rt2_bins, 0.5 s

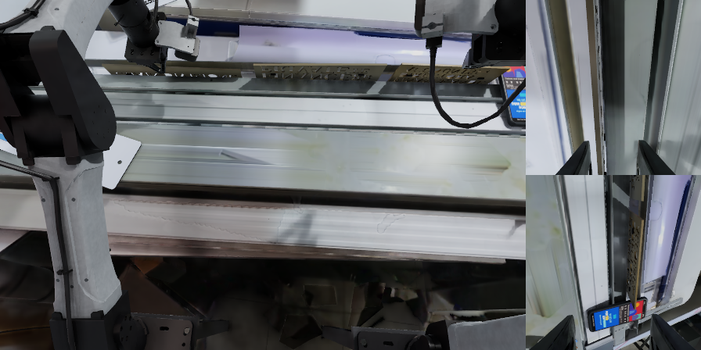R 393 -252 243, 43 -6 -90, 90 0 43, 48. L 532 265 65, 21 2 -98, -98 0 -21, 29. Camera 48 -1 551, 42 6 -91, 6 -100 -4

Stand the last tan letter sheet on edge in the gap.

0 128 128 128 128 128 128 132 82 127 159 128 122 128 160
